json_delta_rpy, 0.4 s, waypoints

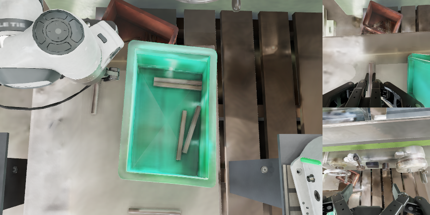R 346 -493 467, 49 2 -87, -4 -100 -4, 89. L 219 117 19, 8 -1 -100, -6 -100 1, 12. Camera 1 -7 809, 18 -5 -98, 0 -100 5

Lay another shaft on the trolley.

{"left": {"position": {"x": 0.1, "y": 1.6, "z": -2.4}, "grip": 0.00}}
